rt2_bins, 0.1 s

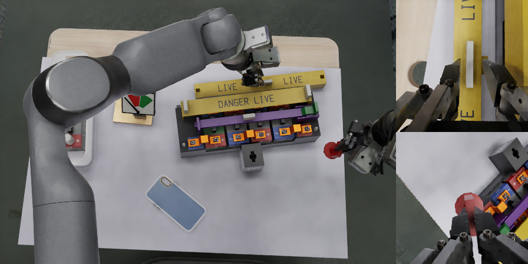R 365 -253 180, 0 31 -95, 43 86 28, 9. L 563 -98 74, 6 -42 -91, -99 -15 1, 25. Camera 108 43 1230, 26 1 -97, 4 -100 0

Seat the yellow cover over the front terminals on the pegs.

0 128 128 128 128 128 128 255 128 128 122 128 128 128 180
